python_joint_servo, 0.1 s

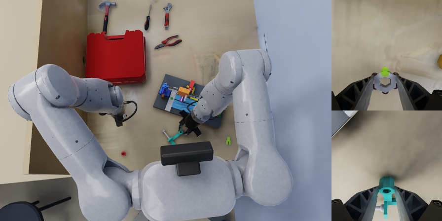R joints 16 -91 -85 -107 -116 28 -3, 226 -50 19, -27 46 -84, -87 -49 1, 20. L joints -33 -68 83 -113 101 -17 13, 323 229 71, -1 1 -100, 99 14 -1, 30. Camera 22 50 1057, 30 -3 -95, -10 -99 0
right.servo_j([0.280, -1.583, -1.484, -1.866, -2.021, 0.493, -0.050])
right.gripper.move(0.020)
left.servo_j([-0.582, -1.180, 1.444, -1.968, 1.761, -0.297, 0.229])
left.gripper.move(0.030)

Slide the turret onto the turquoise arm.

right.servo_j([0.278, -1.586, -1.482, -1.861, -2.021, 0.490, -0.047])
right.gripper.move(0.000)
left.servo_j([-0.694, -1.170, 1.407, -2.080, 1.563, -0.384, 0.168])
left.gripper.move(0.000)
